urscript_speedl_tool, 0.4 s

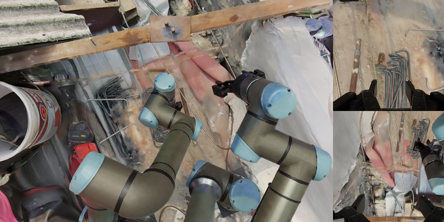R 199 970 293, -18 88 44, -93 -1 -36, 87. L 0 1406 251, 2 97 -23, -96 -5 -28, 50. Camera 1499, 0 98 19, 100 0 0

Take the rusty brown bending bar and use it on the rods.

speedl(in_tool([0.000, 0.000, 0.000, 0.00, 0.00, 0.00]), a=5) # right
rq_move(1) # right
speedl(in_tool([-0.077, -0.194, 0.163, 0.00, 0.33, 0.05]), a=5) # left
rq_move(109) # left
